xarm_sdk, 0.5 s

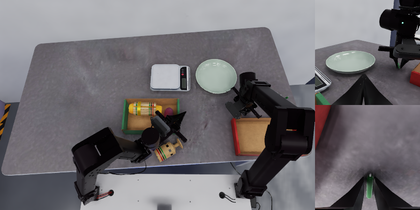R 362 -381 14, 13 -24 -96, 87 49 0, 13. L 289 -87 131, 66 -75 1, -75 -66 0, 0. Camera 0 -14 878, 41 4 -91, -2 -100 -5
right.set_servo_cartesian([361.8, -381.5, 14.0, -179.8, 15.7, 119.2])
right.set_gripper_position(122)
left.set_servo_cartesian([288.5, -86.5, 131.2, -2.3, -89.3, 133.3])
left.set_gripper_position(0)

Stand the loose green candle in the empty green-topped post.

right.set_servo_cartesian([361.8, -381.5, 16.5, -179.8, 15.7, 119.2])
right.set_gripper_position(0)
left.set_servo_cartesian([288.6, -86.7, 131.4, -2.0, -89.4, 133.0])
